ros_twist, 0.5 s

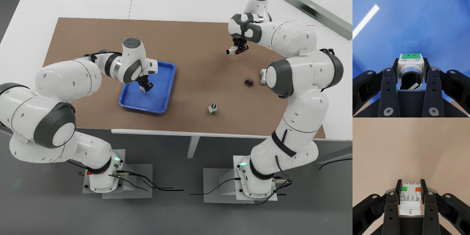R 645 -311 65, 2 1 -100, -93 -37 -2, 33. L 378 206 55, 1 0 -100, -64 -77 -1, 38. Camera -202 12 1022, 39 1 -92, 4 -100 0

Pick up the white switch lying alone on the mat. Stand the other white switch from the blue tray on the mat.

right_twist: {linear: {x: 0.000, y: 0.001, z: 0.000}, angular: {x: 0.00, y: 0.00, z: 0.00}}
right_gripper: {position: 0.000}
left_twist: {linear: {x: -0.001, y: 0.000, z: 0.031}, angular: {x: 0.00, y: 0.00, z: 0.00}}
left_gripper: {position: 0.000}
